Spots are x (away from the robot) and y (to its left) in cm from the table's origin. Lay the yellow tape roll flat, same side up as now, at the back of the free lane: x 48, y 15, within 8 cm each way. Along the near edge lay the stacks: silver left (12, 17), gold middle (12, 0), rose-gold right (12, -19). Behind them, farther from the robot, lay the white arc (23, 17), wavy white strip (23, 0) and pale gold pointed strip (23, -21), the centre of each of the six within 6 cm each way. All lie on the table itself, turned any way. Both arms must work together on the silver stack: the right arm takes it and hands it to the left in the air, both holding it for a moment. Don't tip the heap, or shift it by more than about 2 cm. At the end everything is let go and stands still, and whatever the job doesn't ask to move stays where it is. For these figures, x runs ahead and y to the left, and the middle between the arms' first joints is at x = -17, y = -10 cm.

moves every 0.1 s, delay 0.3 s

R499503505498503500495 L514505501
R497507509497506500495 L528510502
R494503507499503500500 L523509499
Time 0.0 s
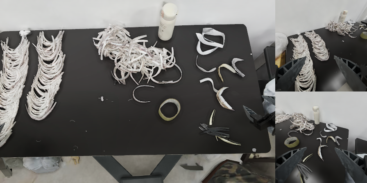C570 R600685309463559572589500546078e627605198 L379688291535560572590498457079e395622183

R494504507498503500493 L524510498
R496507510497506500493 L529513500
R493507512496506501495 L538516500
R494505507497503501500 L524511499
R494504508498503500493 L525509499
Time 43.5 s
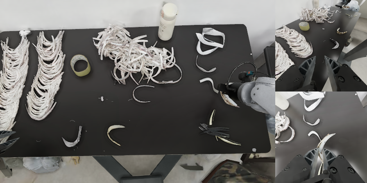C570 R585714328487592537596521483008e621607249 L394699279555571544563500422025e390604198

R465493482500496502493
R477495489
R476496488500498502493
R472496486500497502493
R466496482500496502493
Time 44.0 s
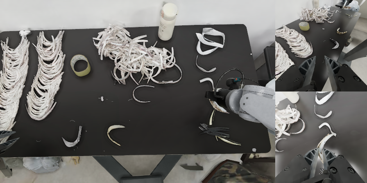C570 R572711321484592537597522488008e622606247 L394699279555571544563500422025e390604198

R476497488500497501493
R475499487500497501493
R471500485500497501493
R464500480499495501493
R476500487500497501493
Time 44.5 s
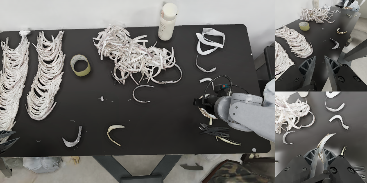C570 R560710314480591536597524492008e621606248 L394699279555571544563500422025e390604198

R475502487500497501493e495505508
R471504484500497501493
R464505479499496502493
R476504485499497501493
R476505486499497501493
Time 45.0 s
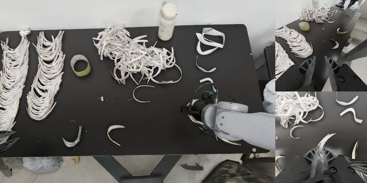C570 R548710307477591536597526496008e619607253 L394699279555571544563500422025e390604198

R471507485500497501493
R465509480499495501493
R476507484499496501493
R477510486499497501493
R473514485500497501493
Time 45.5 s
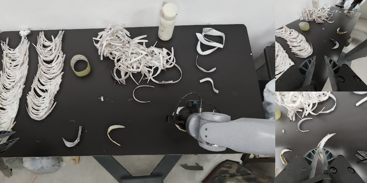C570 R534712300474590535596527500007e613609260 L394699279555571544563500422025e390604198

R468517482500495501493
R479512487499496501493
R487520491
R489529495
R492523494
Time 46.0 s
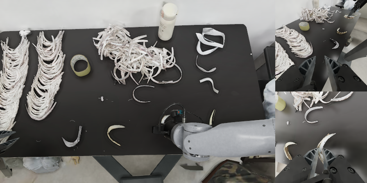C570 R522718292471590533595529506007e605614269 L394699279555571544563500422025e390604198

R496516495
R499514499
R500511498500500500517
R500505498500500500517
R499501499500500500513
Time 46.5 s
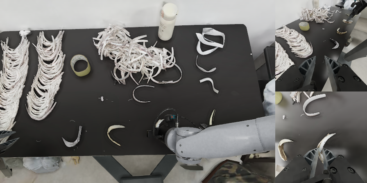C570 R518727290470590532595530507007e600620272 L394699279555571544563500422025e390604198

hold
hold
hold
hold
R502493498
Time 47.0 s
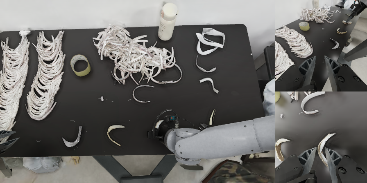C570 R518728290470590532595530507023e599621272 L394699279555571544563500422025e390604198

R503485497
R508470491
R513459487
R509471492
R503488500e509497492
Re503503497
hold
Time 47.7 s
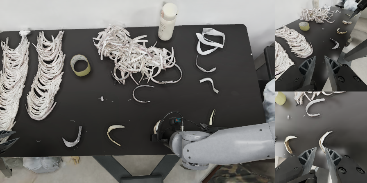C570 R522717286470590532595529507023e605615269 L394699279555571544563500422025e390604198

hold
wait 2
R513498501501503498505
R526496503501505496505
R535495504501507494509
R538494506502508494507
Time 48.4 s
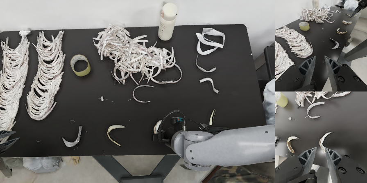C570 R523716286471590533596529506024e608614266 L394699279555571544563500422025e390604198

R533495505502507495500
R534497505502507495507
R536498504502508494506
R534499503501508495500
R533500504501507495500
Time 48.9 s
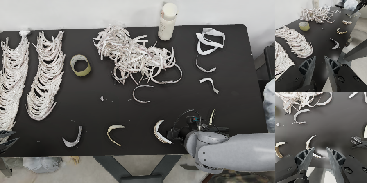C570 R539713288483591538598520496034e615611258 L394699279555571544563500422025e390604198

R537501505501507494500
R534502504501507495500
R533504505501507495500
R531505504500506495500
R527504503500505496500
